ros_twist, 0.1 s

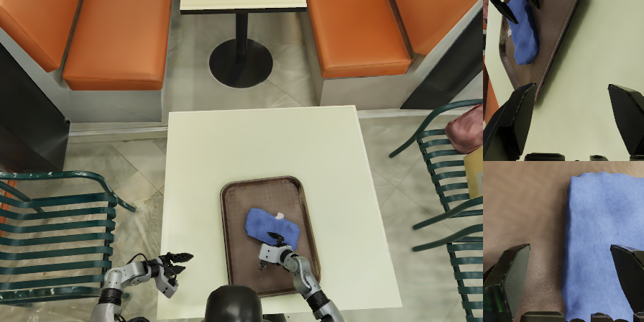R 289 -96 28, 53 51 -67, 85 -30 44, 62. L 210 169 105, 24 -75 -62, -44 48 -76, 59. Camera 69 6 1173, 42 -1 -91, 1 -100 1

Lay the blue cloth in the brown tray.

right_twist: {linear: {x: -0.044, y: -0.026, z: 0.033}, angular: {x: 0.00, y: 0.03, z: 0.02}}
right_gripper: {position: 0.071}
left_twist: {linear: {x: 0.000, y: 0.000, z: 0.000}, angular: {x: 0.00, y: 0.00, z: 0.00}}
left_gripper: {position: 0.060}
